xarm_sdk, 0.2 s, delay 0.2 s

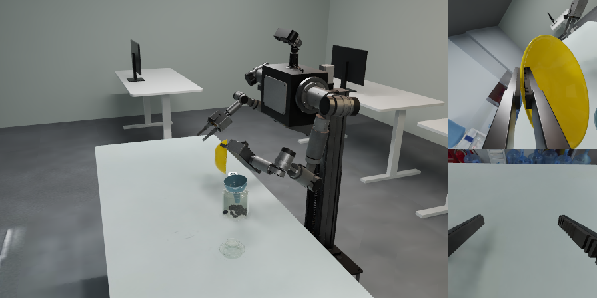R 316 -398 187, 80 1 -60, 0 -100 -1, 92. L 400 176 332, 31 -95 4, -67 -25 -70, 5. Camera 953 1673 902, -33 -88 -34, -94 35 0
right.set_servo_cartesian([315.9, -397.6, 186.5, -179.1, -53.1, -0.7])
right.set_gripper_position(850)
left.set_servo_cartesian([400.1, 176.0, 332.0, -86.8, -45.2, -163.9])
left.set_gripper_position(42)

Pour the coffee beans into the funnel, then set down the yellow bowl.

right.set_servo_cartesian([317.0, -395.8, 187.4, -179.0, -53.1, -0.7])
left.set_servo_cartesian([413.6, 162.9, 325.4, -86.3, -50.9, -165.7])
left.set_gripper_position(0)
